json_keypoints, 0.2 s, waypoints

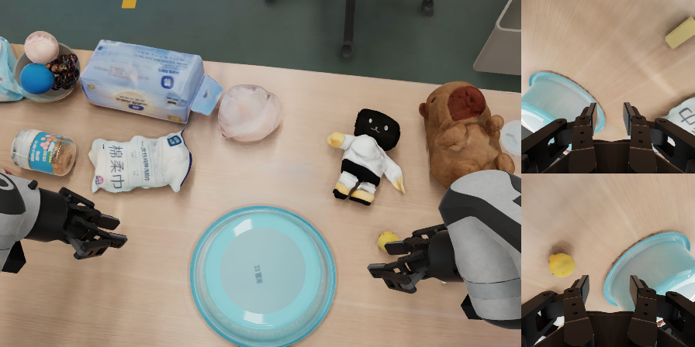R 296 -150 89, -4 60 -80, -78 48 40, 47. L 263 293 91, 6 -61 -79, 70 59 -40, 32. Camera 142 27 1020, 27 5 -96, 18 -98 0
{"right": {"points": [301.1, -221.7, 184.9, 322.6, -166.0, 75.6, 270.4, -134.1, 102.0]}, "left": {"points": [255.2, 365.9, 186.3, 280.8, 308.0, 81.2, 244.6, 277.5, 101.8]}}

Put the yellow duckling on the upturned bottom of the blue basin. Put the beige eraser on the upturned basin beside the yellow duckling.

{"right": {"points": [307.0, -223.3, 192.1, 331.7, -171.8, 81.3, 274.1, -144.6, 101.2]}, "left": {"points": [253.0, 382.9, 187.0, 278.6, 328.4, 80.1, 237.2, 302.1, 96.0]}}
